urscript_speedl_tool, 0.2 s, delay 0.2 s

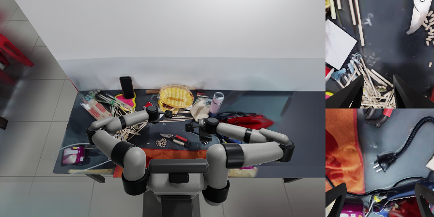R 213 1080 443, 1 100 -2, 1 2 100, 89. L -75 1111 553, -1 100 5, -2 4 -100, 37. Camera 1221, -2 87 50, 100 2 0

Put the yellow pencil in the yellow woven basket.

speedl(in_tool([0.000, 0.000, 0.000, 0.00, 0.00, 0.00]), a=5) # right
rq_move(2) # right
speedl(in_tool([0.069, -0.102, 0.061, 0.02, -0.02, 0.01]), a=5) # left
rq_move(186) # left
